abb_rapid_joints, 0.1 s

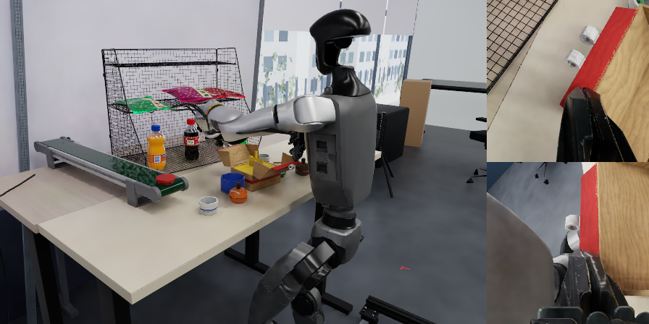R joints -32 -62 30 -35 81 60 36, 125 -19 105, -31 81 -49, 78 -8 -62, 0. L joints -73 38 -50 30 -36 39 -52, 389 22 108, 25 -66 -70, -94 -35 0, 0. Camera -401 902 443, 59 -75 -32, -78 -62 1
T_ROB_R: MoveAbsJ [-32.2,-62.0,30.0,-35.2,80.7,59.8,36.4], vmax, fine, tool0;
T_ROB_R: g_MoveTo 0.0;
T_ROB_L: MoveAbsJ [-73.4,37.5,-50.2,29.7,-36.1,38.8,-51.6], vmax, fine, tool0;
T_ROB_L: g_MoveTo 0.0;

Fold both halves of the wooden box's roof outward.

T_ROB_R: MoveAbsJ [-32.3,-62.3,29.4,-35.7,82.2,60.3,35.2], vmax, fine, tool0;
T_ROB_L: MoveAbsJ [-73.4,37.6,-50.2,29.6,-36.1,38.8,-51.6], vmax, fine, tool0;
